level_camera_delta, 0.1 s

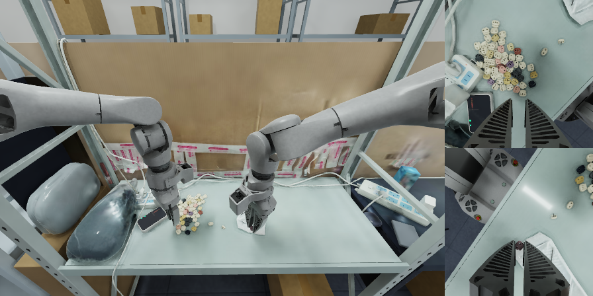R 103 558 366, 0 100 1, -56 -1 83, 16. L -174 557 394, 0 100 0, 66 0 -75, 25. Base. Camera 629, 0 55 84, 100 0 0

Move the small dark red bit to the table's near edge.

R450508486501499500494 L504508497498496501501 B500500500
